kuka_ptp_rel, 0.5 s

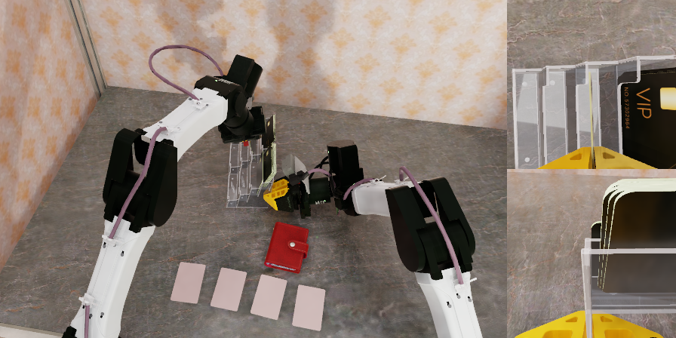R joints 25 147 98 14 -70 -34, 436 72 44, -14 97 -20, 99 15 2, 2. L joints -13 137 126 -47 1 -29, 565 136 98, 48 -15 -87, 15 -96 24, 1. Camera -193 -1 868, 64 11 -76, 17 -99 0

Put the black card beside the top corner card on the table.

R: GRIP(0.0)
L: PTP_REL {A1 0.12, A2 -0.13, A3 0.30, A4 -0.45, A5 0.06, A6 0.10}
L: GRIP(0.2)
